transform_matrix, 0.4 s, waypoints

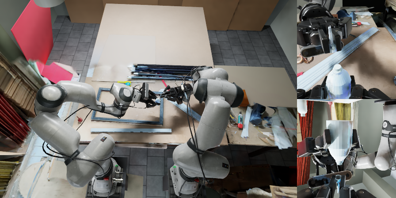R 451 -97 198, -37 91 16, -93 -38 0, 12. L 441 -79 128, 0 -88 -47, -100 0 0, 37. Camera -136 9 1169, 50 -1 -87, 2 -100 3
right matrix: -0.063 -0.926 -0.372 0.451 0.150 -0.377 0.914 -0.097 -0.987 0.002 0.163 0.198; gripper: 0.012
left matrix: 0.001 -1.000 0.002 0.441 -0.473 -0.002 -0.881 -0.079 0.881 0.000 -0.473 0.128; gripper: 0.037

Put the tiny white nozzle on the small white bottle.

right matrix: -0.064 -0.927 -0.370 0.447 0.149 -0.376 0.915 -0.088 -0.987 0.004 0.162 0.194; gripper: 0.000
left matrix: 0.001 -1.000 0.002 0.441 -0.473 -0.002 -0.881 -0.079 0.881 0.001 -0.473 0.128; gripper: 0.000
